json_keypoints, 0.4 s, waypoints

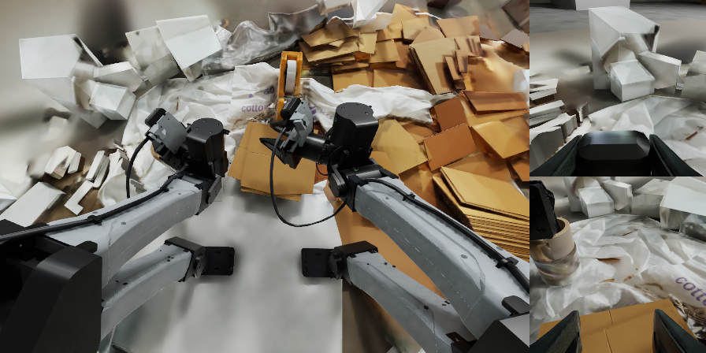R 294 0 174, 46 84 -28, 88 -48 -2, 45. L 294 270 166, 51 85 -10, 86 -51 3, 40. Camera 54 6 561, 32 1 -95, 2 -100 -1
{"right": {"points": [238.5, -101.5, 207.1, 265.2, 15.6, 174.5, 322.5, -16.1, 173.5]}, "left": {"points": [232.6, 167.1, 179.0, 319.2, 254.6, 167.4, 268.0, 284.8, 165.5]}}

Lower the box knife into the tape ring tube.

{"right": {"points": [238.7, -101.6, 206.9, 265.4, 15.4, 174.3, 322.6, -16.2, 173.3]}, "left": {"points": [229.6, 168.8, 156.2, 298.9, 266.3, 142.8, 281.7, 276.5, 142.6]}}
